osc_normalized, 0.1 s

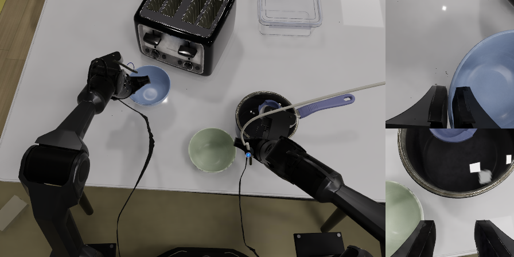R 271 -125 143, 41 0 -91, -23 -97 -11, 34. L 467 242 79, 41 -1 -91, 29 -95 14, 3. Camera -13 32 903, 40 2 -91, 2 -100 -1

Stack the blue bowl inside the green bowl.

[0.001, -0.012, 0.003, -0.007, 0.001, 0.004, 0.16, -0.008, -0.008, 0.017, 0.000, 0.003, -0.006, 1.00]
